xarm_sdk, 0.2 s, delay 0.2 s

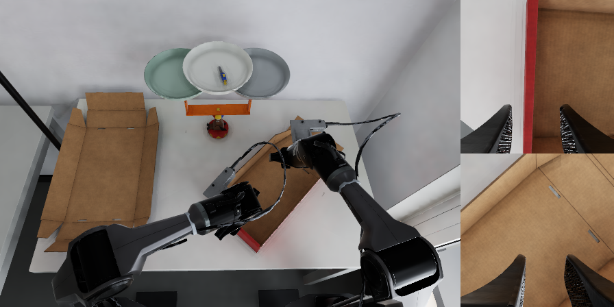R 375 -190 129, 32 5 -94, 7 -100 -3, 34. L 216 -39 110, 14 0 -99, 76 -64 10, 40. Camera -3 1 850, 48 -3 -87, 1 -100 3
right.set_servo_cartesian([375.5, -189.8, 128.6, -178.4, -19.1, 3.4])
right.set_gripper_position(308)
left.set_servo_cartesian([216.0, -39.0, 109.5, 174.1, -5.2, 50.7])
left.set_gripper_position(362)

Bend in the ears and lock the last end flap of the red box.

right.set_servo_cartesian([383.0, -198.9, 129.0, -179.5, -18.0, 0.8])
right.set_gripper_position(0)
left.set_servo_cartesian([217.1, -39.8, 102.8, 174.2, -7.8, 48.0])
